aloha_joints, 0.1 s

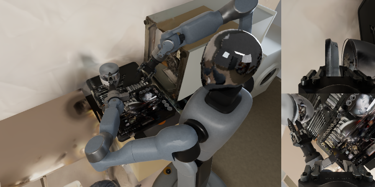R joints -92 -57 76 117 -117 22 33, 443 -11 337, 35 37 -86, -83 -32 -47, 49. L joints -5 -50 60 -87 14 16 -16, 701 5 221, 83 -55 -5, -5 2 -100, 31. Camera -125 568 1133, 46 -48 -75, -72 -69 0
[-0.080, -0.868, 1.053, -1.521, 0.247, 0.281, -0.277, 0.30, -1.599, -0.997, 1.323, 2.043, -2.037, 0.391, 0.572, 0.48]

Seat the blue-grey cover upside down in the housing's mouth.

[-0.045, -0.883, 1.042, -1.473, 0.229, 0.238, -0.326, 0.00, -1.599, -0.997, 1.323, 2.043, -2.037, 0.391, 0.572, 0.48]
